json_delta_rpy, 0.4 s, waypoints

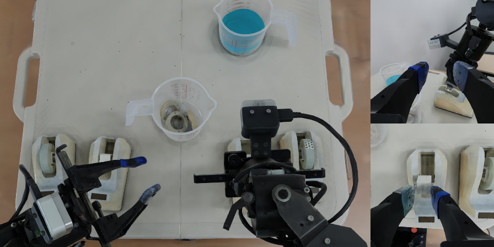R 292 -88 82, 41 2 -91, 5 -100 0, 18. L 252 49 203, 45 -87 21, -88 -48 -8, 29. Camera 157 -10 733, 29 3 -96, 0 -100 -3

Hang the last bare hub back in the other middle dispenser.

{"right": {"position": {"x": 2.8, "y": -1.5, "z": -4.5}, "rotation": {"roll": 0.2, "pitch": 0.2, "yaw": 0.4}, "grip": 0.00}, "left": {"position": {"x": -0.2, "y": 0.2, "z": -0.1}, "rotation": {"roll": -0.3, "pitch": 0.1, "yaw": 0.4}}}
